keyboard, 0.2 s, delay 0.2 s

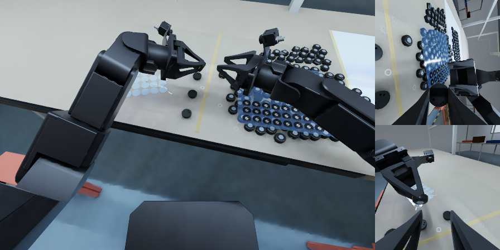R 100 302 357, -83 12 54, 55 5 83, 40. L 29 307 360, 93 34 14, 37 -91 -20, 24. Base. Camera 422, 0 87 50, 100 0 0

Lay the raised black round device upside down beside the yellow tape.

R> d6 f8 w9 k5 e1 l7 z2 L> f11 w5 i4 j8 x11
